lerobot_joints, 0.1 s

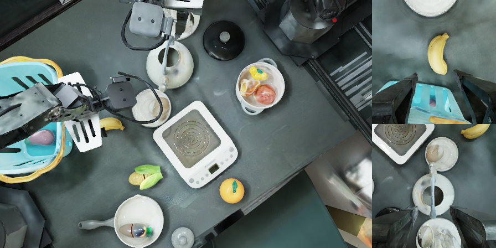R joints -29 -1 12 18 73 -75, 118 -114 175, -22 21 -95, 72 69 -1, 43. L joints 11 5 20 0 63 26, 73 118 98, 2 -5 -100, -96 28 -3, 51. Camera -125 3 703, 11 -8 -99, -58 -82 0
{"right_j1.pos": -28.5, "right_j2.pos": -0.5, "right_j3.pos": 11.5, "right_j4.pos": 18.0, "right_j5.pos": 73.3, "right_j6.pos": -75.4, "right_grip.pos": 69, "left_j1.pos": 11.0, "left_j2.pos": 5.2, "left_j3.pos": 19.6, "left_j4.pos": 0.4, "left_j5.pos": 62.7, "left_j6.pos": 26.2, "left_grip.pos": 82}

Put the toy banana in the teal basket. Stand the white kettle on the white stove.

{"right_j1.pos": -28.5, "right_j2.pos": -0.5, "right_j3.pos": 11.5, "right_j4.pos": 18.0, "right_j5.pos": 73.3, "right_j6.pos": -75.4, "right_grip.pos": 67, "left_j1.pos": 10.8, "left_j2.pos": 5.5, "left_j3.pos": 20.4, "left_j4.pos": 0.6, "left_j5.pos": 62.5, "left_j6.pos": 26.4, "left_grip.pos": 80}
